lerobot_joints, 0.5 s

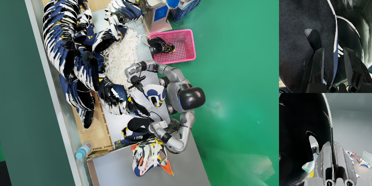R joints -45 -43 -4 7 85 26 76, 237 -102 380, -25 79 56, 97 21 14, 3. L joints -118 69 -121 -23 13 -20 -69, 262 180 100, 27 26 -93, -13 96 24, 27. Camera 263 -59 1322, -1 -4 -100, -96 28 0
{"right_j1.pos": -44.6, "right_j2.pos": -43.2, "right_j3.pos": -3.7, "right_j4.pos": 6.6, "right_j5.pos": 85.5, "right_j6.pos": 25.7, "right_j7.pos": 75.9, "right_grip.pos": 3, "left_j1.pos": -118.0, "left_j2.pos": 68.7, "left_j3.pos": -120.8, "left_j4.pos": -23.1, "left_j5.pos": 13.3, "left_j6.pos": -20.4, "left_j7.pos": -68.6, "left_grip.pos": 32}

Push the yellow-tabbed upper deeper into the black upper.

{"right_j1.pos": -44.6, "right_j2.pos": -43.2, "right_j3.pos": -3.7, "right_j4.pos": 6.6, "right_j5.pos": 85.5, "right_j6.pos": 25.7, "right_j7.pos": 75.9, "right_grip.pos": 0, "left_j1.pos": -116.9, "left_j2.pos": 68.2, "left_j3.pos": -121.0, "left_j4.pos": -21.5, "left_j5.pos": 13.9, "left_j6.pos": -21.2, "left_j7.pos": -67.5, "left_grip.pos": 0}
